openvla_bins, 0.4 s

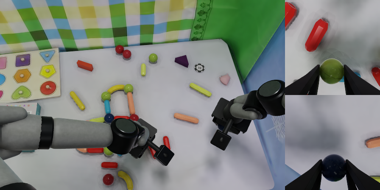R 254 95 797, -1 45 89, -85 -47 23, 34. L -11 162 801, 0 47 88, -59 71 -38, 34. Camera 830, 0 -46 -89

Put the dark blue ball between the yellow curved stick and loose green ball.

128 127 129 130 127 128 79 128 131 136 128 128 128 79
